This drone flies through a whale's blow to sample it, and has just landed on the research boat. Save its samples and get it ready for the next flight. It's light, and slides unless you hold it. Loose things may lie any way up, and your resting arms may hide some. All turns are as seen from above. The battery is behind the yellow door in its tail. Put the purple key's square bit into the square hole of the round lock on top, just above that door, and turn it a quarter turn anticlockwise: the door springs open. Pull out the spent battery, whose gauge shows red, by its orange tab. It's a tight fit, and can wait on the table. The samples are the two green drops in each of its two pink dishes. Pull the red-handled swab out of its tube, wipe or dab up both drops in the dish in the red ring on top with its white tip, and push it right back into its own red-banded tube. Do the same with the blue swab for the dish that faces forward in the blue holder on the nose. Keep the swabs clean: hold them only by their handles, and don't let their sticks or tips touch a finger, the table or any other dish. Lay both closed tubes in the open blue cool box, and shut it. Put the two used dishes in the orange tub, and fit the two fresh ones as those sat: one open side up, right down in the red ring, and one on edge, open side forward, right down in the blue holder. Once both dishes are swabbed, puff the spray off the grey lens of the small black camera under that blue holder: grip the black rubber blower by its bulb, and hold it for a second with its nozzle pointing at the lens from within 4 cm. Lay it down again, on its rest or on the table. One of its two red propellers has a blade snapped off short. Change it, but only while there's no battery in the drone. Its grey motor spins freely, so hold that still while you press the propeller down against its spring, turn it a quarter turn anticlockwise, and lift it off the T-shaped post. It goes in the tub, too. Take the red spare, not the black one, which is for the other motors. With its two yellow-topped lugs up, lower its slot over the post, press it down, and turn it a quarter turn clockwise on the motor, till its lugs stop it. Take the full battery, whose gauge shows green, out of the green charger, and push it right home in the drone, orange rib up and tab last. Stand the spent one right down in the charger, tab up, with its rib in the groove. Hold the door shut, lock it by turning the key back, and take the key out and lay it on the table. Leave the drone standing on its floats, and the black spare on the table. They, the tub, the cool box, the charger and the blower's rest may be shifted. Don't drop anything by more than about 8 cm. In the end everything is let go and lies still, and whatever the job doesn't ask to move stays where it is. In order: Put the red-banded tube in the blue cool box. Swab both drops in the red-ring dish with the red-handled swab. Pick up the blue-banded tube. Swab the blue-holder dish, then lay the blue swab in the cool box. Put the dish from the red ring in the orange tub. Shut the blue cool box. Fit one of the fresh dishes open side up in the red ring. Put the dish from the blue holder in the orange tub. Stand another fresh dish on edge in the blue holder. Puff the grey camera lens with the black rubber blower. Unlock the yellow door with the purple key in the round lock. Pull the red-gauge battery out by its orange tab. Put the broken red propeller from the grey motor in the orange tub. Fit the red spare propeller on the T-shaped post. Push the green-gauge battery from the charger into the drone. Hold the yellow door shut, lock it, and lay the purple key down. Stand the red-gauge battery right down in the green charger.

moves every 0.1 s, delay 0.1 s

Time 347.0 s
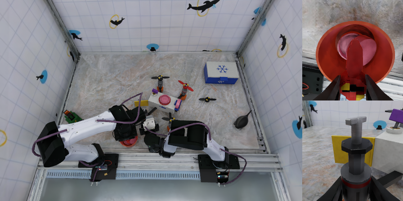C560 R492718353475507597597499525030 L471716319497600498598504522028

L506519504
L506511504
L506504504
L504501503501499499514
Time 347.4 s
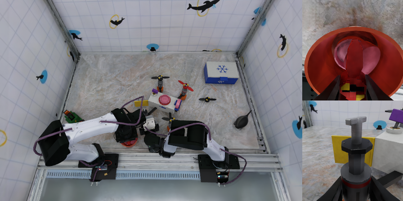C560 R492718353475507597597499525030 L471722319498600499598502522028

L502500502501499499513
L502500501500499500511
hold
hold
